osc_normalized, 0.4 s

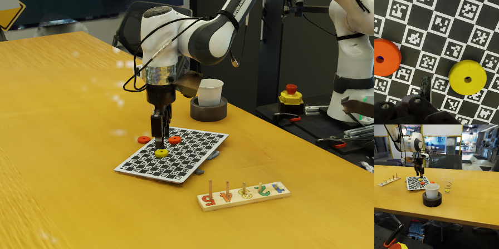R 684 88 54, -1 2 -100, 51 86 1, 68. Camera 1057 1198 614, -34 -85 -40, -93 37 0

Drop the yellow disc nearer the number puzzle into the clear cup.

[0.000, 0.003, -0.003, 0.000, 0.000, 0.000, -0.61]
